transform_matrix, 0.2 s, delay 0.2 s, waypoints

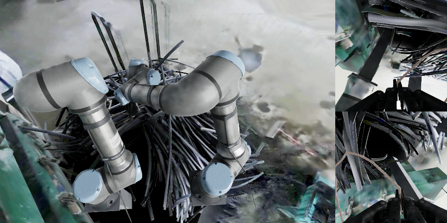R 368 128 281, -57 19 -80, -66 -69 30, 5. L 396 270 268, -68 -28 -68, 60 -75 -29, 5. Camera -129 -45 1164, 52 -3 -86, -5 -100 1
right matrix: 0.493 -0.660 -0.567 0.368 -0.702 -0.687 0.189 0.128 -0.514 0.305 -0.802 0.281; gripper: 0.005
left matrix: 0.430 0.596 -0.678 0.396 0.598 -0.751 -0.281 0.270 -0.677 -0.285 -0.679 0.268; gripper: 0.005

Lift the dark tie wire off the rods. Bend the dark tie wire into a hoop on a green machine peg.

right matrix: 0.448 -0.697 -0.560 0.367 -0.742 -0.639 0.202 0.133 -0.498 0.325 -0.804 0.282; gripper: 0.000
left matrix: 0.396 0.640 -0.659 0.395 0.642 -0.706 -0.300 0.265 -0.657 -0.304 -0.690 0.269; gripper: 0.000
